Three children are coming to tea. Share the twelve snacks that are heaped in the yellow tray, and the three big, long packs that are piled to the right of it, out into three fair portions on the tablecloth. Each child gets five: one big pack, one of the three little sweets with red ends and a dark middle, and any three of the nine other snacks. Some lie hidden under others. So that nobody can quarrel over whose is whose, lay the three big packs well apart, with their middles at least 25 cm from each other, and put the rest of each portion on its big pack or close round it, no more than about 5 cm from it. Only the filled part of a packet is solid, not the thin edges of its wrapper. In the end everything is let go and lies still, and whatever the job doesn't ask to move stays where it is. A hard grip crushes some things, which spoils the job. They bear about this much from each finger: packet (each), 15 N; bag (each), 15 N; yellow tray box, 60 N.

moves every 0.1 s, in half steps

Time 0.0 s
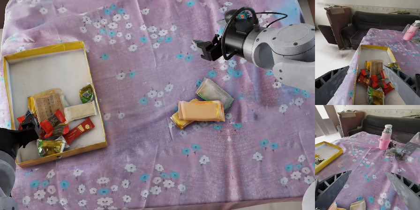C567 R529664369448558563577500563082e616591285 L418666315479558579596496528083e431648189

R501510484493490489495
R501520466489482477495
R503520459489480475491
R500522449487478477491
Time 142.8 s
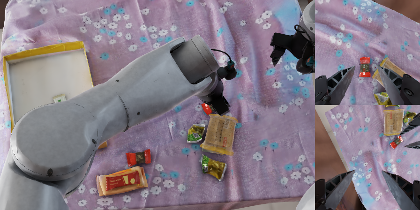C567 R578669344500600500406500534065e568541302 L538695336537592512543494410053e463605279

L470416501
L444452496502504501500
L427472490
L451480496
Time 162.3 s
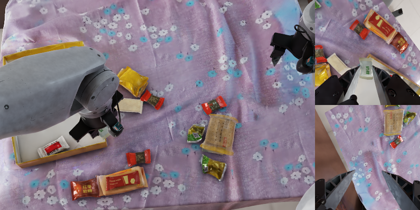C567 R578669344500600500406500534065e568541302 L464688315496600497433495425027e428575269

L550496464501476498500
L557494462501470498500
L546496469501480498500
L548498465501478498500
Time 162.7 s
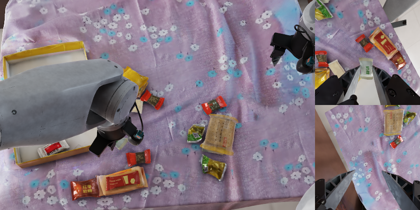C567 R578669344500600500406500534065e568541302 L474687307497600498450496413027e429576269

L556498460503466499500
L544498470501480498500
L542498470499480497500
L548498465501468498500
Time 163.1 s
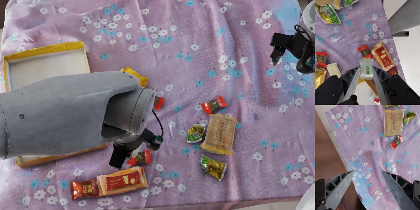C567 R578669344500600500406500534065e568541302 L482687301498600498469498405027e429579270

L559500457501466496500
L556502460501466496500
L551506460499468497500
L549510462499468497500
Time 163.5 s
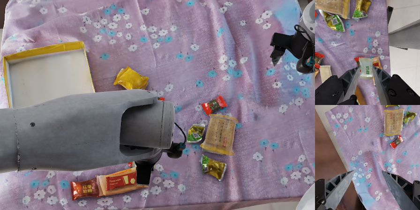C567 R578669344500600500406500534065e568541302 L491688294498600499491499400027e428586271

L542520468499472496500
L529530476502476501500
L513538487501478503500e527504513
L503538497501484503500
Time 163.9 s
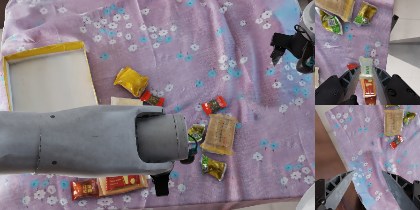C567 R578669344500600500406500534065e568541302 L498694290500600501512501401027e434588273

L498526499500490500500
L500524494498494499500
L500524500e522488510
L501526498498494499500e529478514
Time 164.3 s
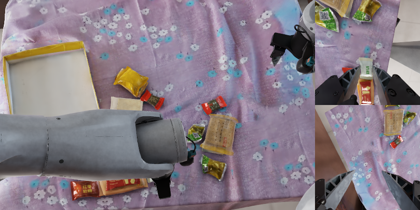C567 R578669344500600500406500534065e568541302 L498699288502600500517499401027e435591274

L494514506
L494510504
L499512502e524480510
L500514500e532474513
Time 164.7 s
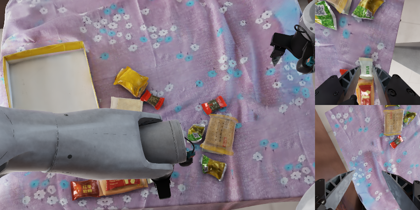C567 R578669344500600500406500534065e568541302 L498702288502600499518499402027e439588276

L494512504
L496512505
L499508502e519488506
L502504501e517486506
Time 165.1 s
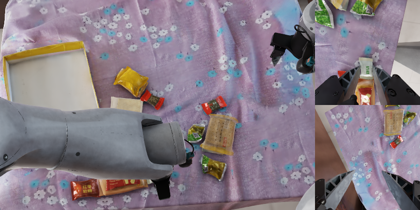C567 R578669344500600500406500534065e568541302 L498704289501600500518499402027e442586277

L496498505
L499498504
hold
hold
hold
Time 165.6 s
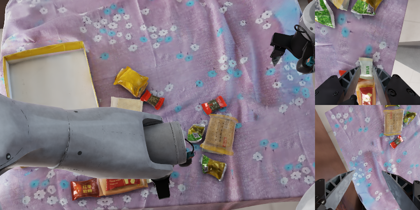C567 R578669344500600500406500534065e568541302 L498704289501600500518500402027e443585277

L499500502500500500526
L500500500500500500526
L500498500500500500516e521478505
L500496500e526470504
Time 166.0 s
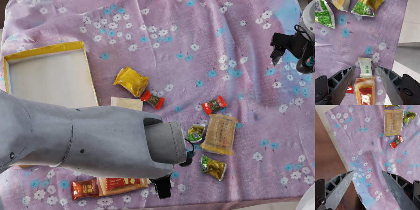C567 R578669344500600500406500534065e568541302 L498704289501600500518500402052e444582277

L495474503
L496454499500502500500
L466436512499510497500
L434428522499514497500e471408467
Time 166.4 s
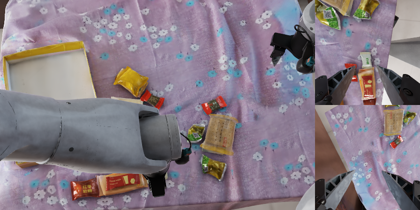C567 R578669344500600500406500534065e568541302 L496696289501600499513498401052e444575276

L411434531501516498500e467410459
L409440531498522499500
L417458527498522499500
L425472528499522497500
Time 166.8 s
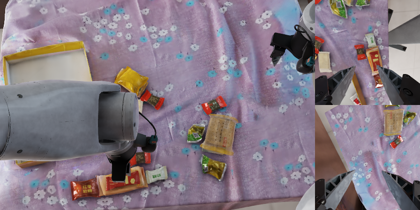C567 R578669344500600500406500534065e568541302 L477684295503600497495497400052e438559268

L446486516499516497500
L446492518499520497500
L439494518495528496500
L453496516498516499500e480500489
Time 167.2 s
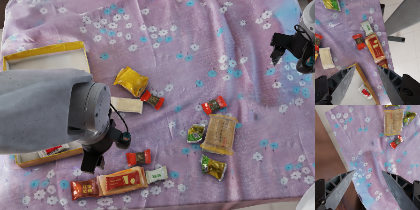C567 R578669344500600500406500534065e568541302 L466683299503600495478496403052e435556265

L453498516499520497500e480504491
L449500513494532494500
L435500518495534496500
L439502518496536494500
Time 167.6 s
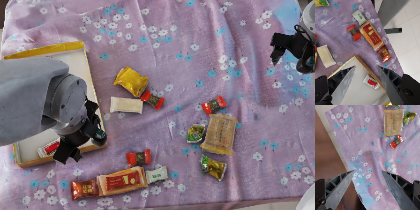C567 R578669344500600500406500534065e568541302 L457682302504600492459495409052e432557264

L442502514494536494500
L443502513495534496500
L447502512495532496500
L452502511495532496500
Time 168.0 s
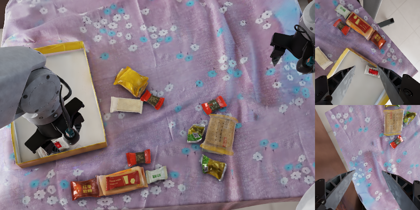C567 R578669344500600500406500534065e568541302 L444683306505599487433494426052e429560264

L454502512495530496500
L461502510496526494500e482522498
L475502506497514497500e484516497
L484500505497510497500
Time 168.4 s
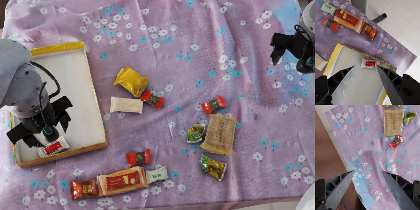C567 R578669344500600500406500534065e568541302 L437683308504599484422493438052e426563264

L484500503497514497500
L480500504499512497500
L487500500497508497500
L490500499
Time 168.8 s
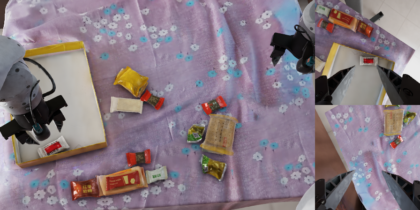C567 R578669344500600500406500534065e568541302 L433683309504599483417494444052e426565264

L489500501498504499500
L487500500498506499500
L487500500499506497500
L487502500497506497500
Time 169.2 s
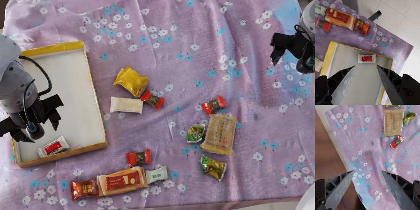C567 R578669344500600500406500534065e568541302 L431683310503598483415494448052e425565264

L492500497
hold
L501500496
L501500496
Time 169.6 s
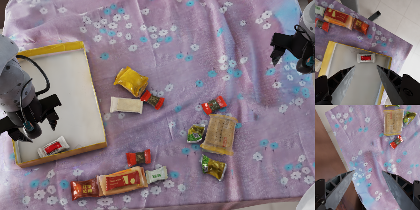C567 R578669344500600500406500534065e568541302 L430683310504598482415494448052e425566264

L501500496
hold
hold
hold
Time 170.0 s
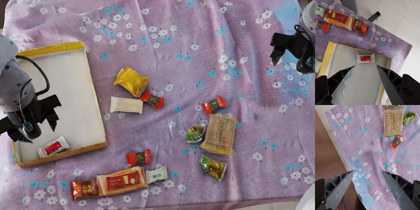C567 R578669344500600500406500534065e568541302 L430683310504598482415494448052e425566264

hold
L503516497500504500521
L504530495500510500521
L504540493500510500512
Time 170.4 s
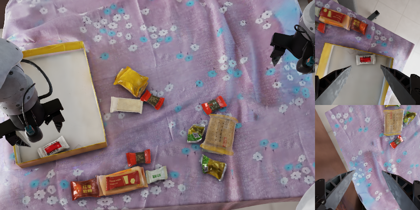C567 R578669344500600500406500534065e568541302 L430686309503598482413494451071e425568264

L506540496500508500500
L504538495
L504536495
L501522496
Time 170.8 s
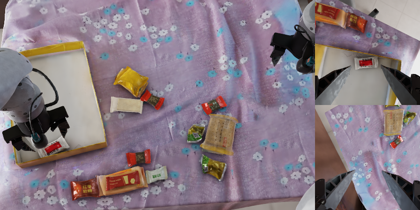C567 R578669344500600500406500534065e568541302 L431693308503598482411494454072e425573266

L501518496
L501518498
L501520496
L499514497e492514497
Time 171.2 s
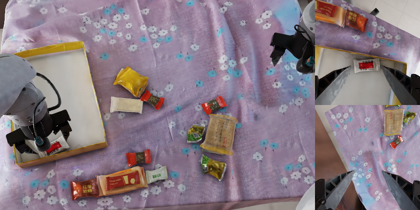C567 R578669344500600500406500534065e568541302 L431697307503598481411494455072e425576267

L498512499e491514497
L500512500
L501514498
L499514497
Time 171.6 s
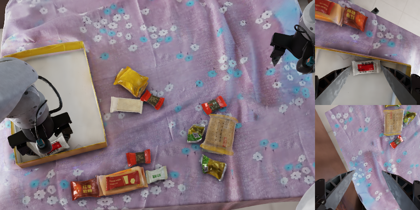C567 R578669344500600500406500534065e568541302 L431700307503598481411494454072e424578266

L498510499
L497504501
hold
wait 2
L500500500502500501495
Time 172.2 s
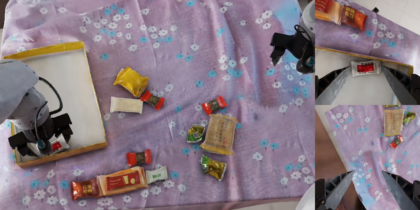C567 R578669344500600500406500534065e568541302 L431701306503598481411494454072e424579267

L500500500500500500495
L502500501500500500491
L501500503500500500491
L503500499500502500491
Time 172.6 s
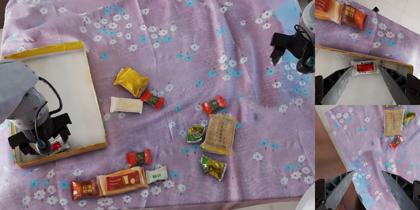C567 R578669344500600500406500534065e568541302 L431701307502598482411494454060e424579267

L503500499500500500491
L500500500500500500491
L499500502500500500491
L499500502500500500491
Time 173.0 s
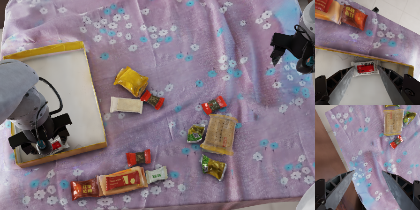C567 R578669344500600500406500534065e568541302 L431701307502598482411494454055e424579267

L500500500500500500495
L500500500500500500495
L498478506500498500495
L498458512500496500506
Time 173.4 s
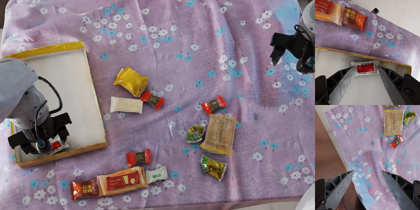C567 R578669344500600500406500534065e568541302 L431699307503598481412494454055e424577266

L505424529503488499500
L516404535504482499500
L525420551506480500500
L532446555504480499500
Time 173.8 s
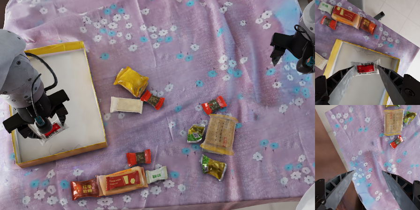C567 R578669344500600500406500534065e568541302 L434684313506598483417495444055e425569265

L533464553504482499500e515502511
L533476558504480499500e516514514
L541488560503476497500
L534496549503480499500
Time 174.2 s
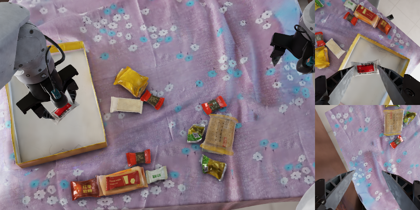C567 R578669344500600500406500534065e568541302 L441679324509599486427497431055e430571269

L536498550505476497500
L540498556505470497500
L530498542503478499500
L532498544503476499500
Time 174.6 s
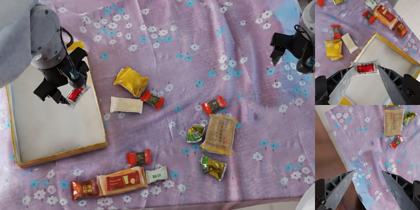C567 R578669344500600500406500534065e568541302 L449678335513599491442500418055e435576273

L537498554505466497500
L528500537505480497500
L525502532503480497500
L531502546503468497500
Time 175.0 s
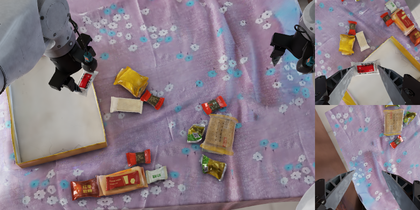C567 R578669344500600500406500534065e568541302 L455678344516599497460504409055e440581275

L540512551505464497500
L537522548505464497500
L528534535503464497500
L520544523503466497500
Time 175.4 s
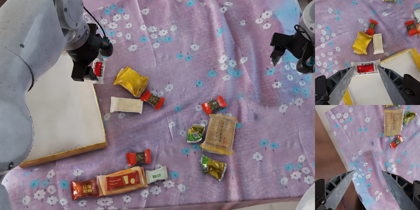C567 R578669344500600500406500534065e568541302 L461681352517598504482507402055e445588278

L511550510503470497500
L506550502503472497500
L501548496503474497500e483528494
L499546496501478496500e485530493
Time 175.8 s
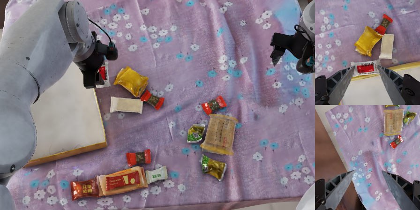C567 R578669344500600500406500534065e568541302 L462691354516598511503511401055e445593278

L503528497499488496500
L501524498
L500522500500496500500
L501526498
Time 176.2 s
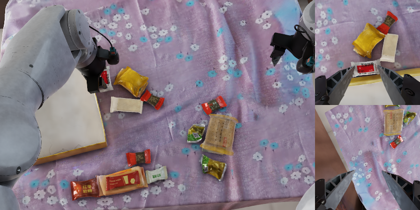C567 R578669344500600500406500534065e568541302 L462697353518598512509510401055e445598277

L498518499
L498514499
L498514499
L499516497
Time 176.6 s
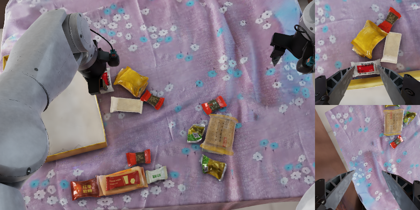C567 R578669344500600500406500534065e568541302 L462700354518598512510510401055e447601277

L499518497
L498516499
L498510499
L498504499
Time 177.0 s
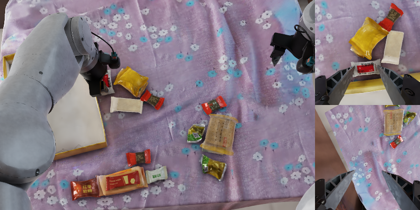C567 R578669344500600500406500534065e568541302 L462702354518598512510510401055e448603277

hold
hold
hold
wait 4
L500500500500500500522
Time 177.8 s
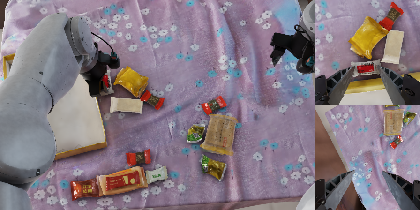C567 R578669344500600500406500534065e568541302 L462702353517598512510510401055e448603277

L500500500500500500522
L500498500500500500514
L500496500
L500474500
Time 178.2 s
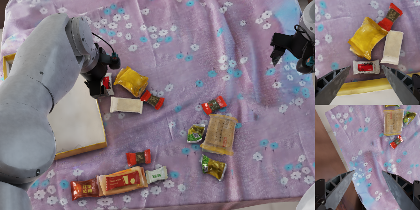C567 R578669344500600500406500534065e568541302 L462702353517598511509510401076e447602277

L497452501
L494418498
L494398487
L484396461
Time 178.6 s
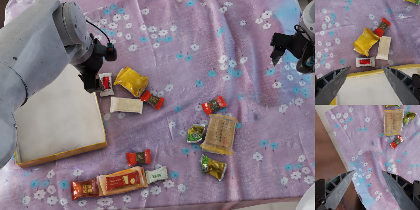C567 R578669344500600500406500534065e568541302 L462689351517598511509509401076e440590276

L478408434
L474418413e407410433
L477420412e415424425
L479422413
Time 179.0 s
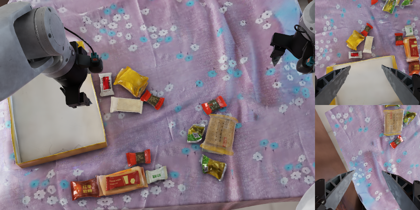C567 R578669344500600500406500534065e568541302 L457673335517598511510509401076e423572265

L476422416
L479436432
L482450447
L491474472
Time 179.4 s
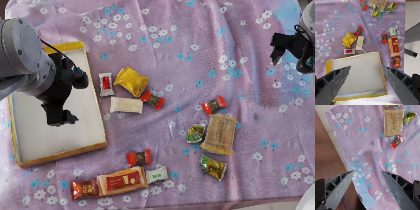C567 R578669344500600500406500534065e568541302 L453661321518598511509510401076e414561251

L494488492
hold
hold
hold
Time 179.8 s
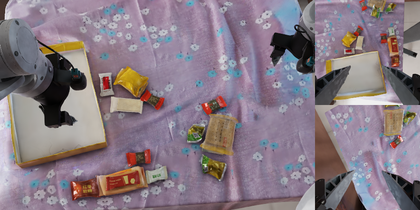C567 R578669344500600500406500534065e568541302 L453660320518598511509510401076e414560250

hold
hold
hold
hold
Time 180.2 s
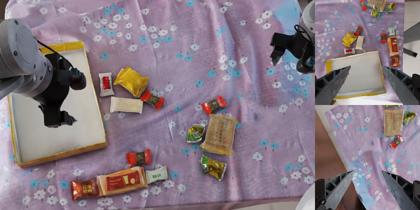C567 R578669344500600500406500534065e568541302 L453660320517598512510510401076e414560250

hold
hold
hold
hold
